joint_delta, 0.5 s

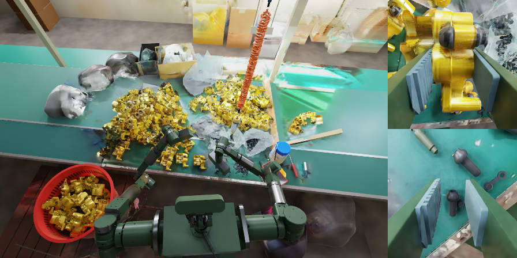R joints 154 -81 -142 -93 55 125 119, 405 -155 31, 6 -9 -99, -83 -56 0, 23. L joints -135 -100 131 -95 -27 105 -66, 570 48 146, 28 -36 -89, 10 -91 40, 34. Camera -106 17 1305, 55 -1 -84, -5 -100 -1

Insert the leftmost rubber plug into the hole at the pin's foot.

R490502487506490484497477 L500500500500500500500466
